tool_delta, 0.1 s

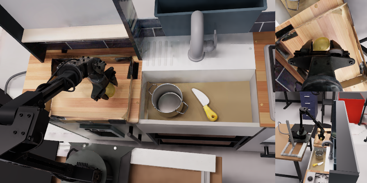R -219 659 254, -1 100 -2, -52 -2 -86, 39. Camera 700, -19 92 34, 98 20 0

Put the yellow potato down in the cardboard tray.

R499495469504499500472
